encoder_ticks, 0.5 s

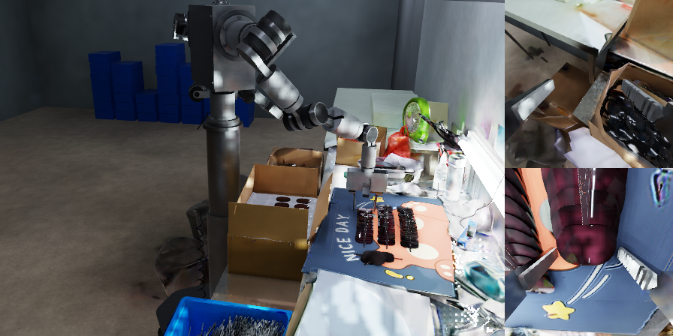R joints 134 -91 57 24 23 -66 -41, 440 -429 163, 0 0 -100, -84 54 0, 68. L joints -80 -90 107 -97 22 42 -24, 509 432 291, 75 1 -67, -1 -100 -3, 78. Torso joints 367. Base. Camera -561 -1799 923, 35 87 -34, 93 -37 0
3572,1008,2699,2325,2311,1301,1576,68,1136,1022,3262,946,2302,2528,1771,78,367,0,0,2048

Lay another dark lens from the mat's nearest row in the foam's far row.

3564,1017,2701,2379,2313,1265,1585,46,1136,1022,3262,946,2302,2528,1771,78,367,0,0,2048
